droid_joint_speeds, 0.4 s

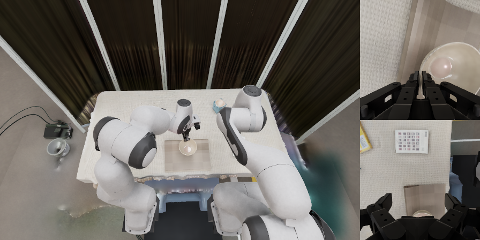R joints 1 -42 0 -153 0 113 46, 333 -247 325, 2 1 -100, -100 0 -2, 85. L joints -13 7 -19 -141 -6 141 1, 375 -6 113, -15 -4 -99, -94 -29 15, 6. Camera -141 14 1206, 51 1 -86, 2 -100 0

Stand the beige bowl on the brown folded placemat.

[0.00, 0.00, 0.00, 0.00, 0.00, 0.00, 0.00, 0.00, -0.05, 0.17, -0.01, -0.22, 0.02, 0.39, -0.06, 1.00]
